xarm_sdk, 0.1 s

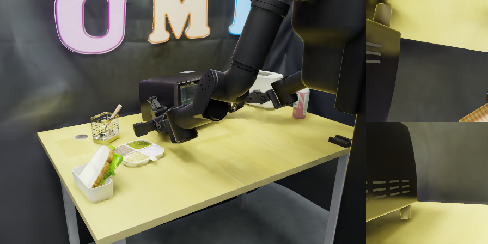R 600 -78 96, 83 54 -11, -16 5 -99, 106. L 579 299 90, 99 -12 -9, 11 18 98, 107. Camera -618 888 533, 80 -49 -34, -53 -85 0
right.set_servo_cartesian([599.9, -78.0, 96.0, -96.2, 7.4, -57.7])
right.set_gripper_position(843)
left.set_servo_cartesian([579.0, 298.8, 90.4, 95.2, 10.9, 83.9])
left.set_gripper_position(850)

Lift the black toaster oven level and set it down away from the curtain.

right.set_servo_cartesian([595.9, -54.7, 120.3, -91.5, 6.9, -54.1])
right.set_gripper_position(850)
left.set_servo_cartesian([578.8, 277.5, 110.5, 91.3, 9.2, 80.3])
left.set_gripper_position(844)
